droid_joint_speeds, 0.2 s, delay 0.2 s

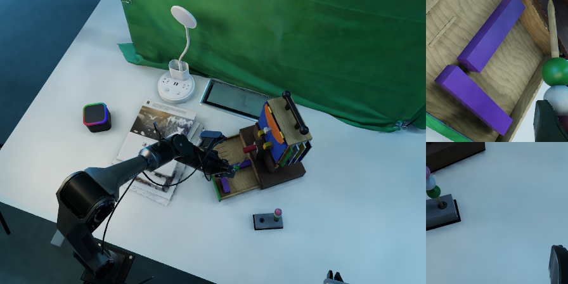R joints 9 16 -17 -4 41 5, 165 -280 162, 80 8 -60, 10 -100 0, 12. L joints -23 102 -65 -52 41 22, 350 53 104, 19 -63 -75, -14 -77 62, 20. Camera 31 -19 1020, 39 15 -91, 35 -94 0

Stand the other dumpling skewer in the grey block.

[0.00, 0.00, 0.00, 0.00, 0.00, 0.00, 0.89, -0.09, -0.05, 0.01, -0.06, 0.12, -0.75, 0.87]
